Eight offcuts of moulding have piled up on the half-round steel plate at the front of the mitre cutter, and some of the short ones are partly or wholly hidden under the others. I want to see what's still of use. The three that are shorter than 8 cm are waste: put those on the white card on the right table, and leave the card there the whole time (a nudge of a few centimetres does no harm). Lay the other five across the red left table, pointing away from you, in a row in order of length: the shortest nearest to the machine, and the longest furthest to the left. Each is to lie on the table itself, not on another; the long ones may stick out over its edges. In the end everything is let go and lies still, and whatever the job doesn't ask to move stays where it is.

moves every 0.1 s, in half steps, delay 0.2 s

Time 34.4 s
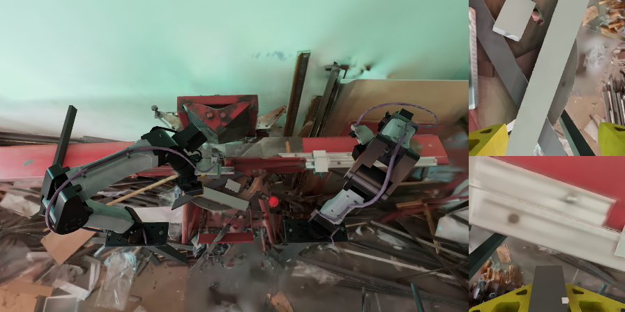C562 R615716357495599515594500534015 L474701327534594491502489401057

R556490522501518504490 L515530494506528503500
R552492517499518504490 L511534493506530503500
R554492519499520506490 L511536491508532503500
R571492528499524504490 L511544491508534503500
R552494517499520504490 L509536491506528503500
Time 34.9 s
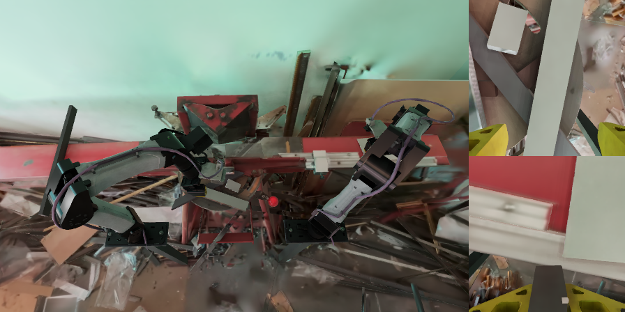C562 R628715363497599516597499525015 L477706327532594490485495401057

R548496515499520506490 L507532493504522503500
R552496517497520506490 L507526493502518500500
R571496528499524504490 L505530491502518502500
R552498517499520504490 L503526490499514504500
R549502513497518506490 L503518490499510504500
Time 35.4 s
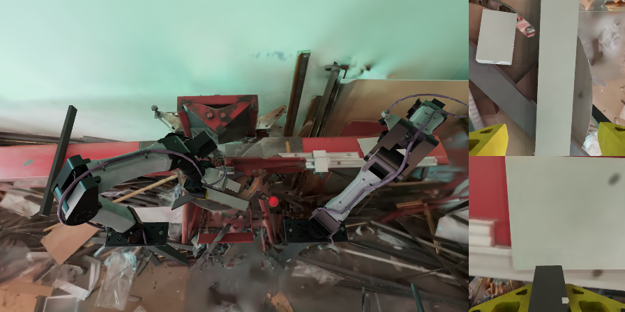C562 R642715369499598517599499513015 L478711327531595490472499404057

R552502515495518507490 L501510490498508502500
R569506525497522506490 L499508490497506504500
R549508513497518506490 L498508488496504503500
R542518506495518507490 L498508488496504503500
R539524507495516507490 L497508490496504503500
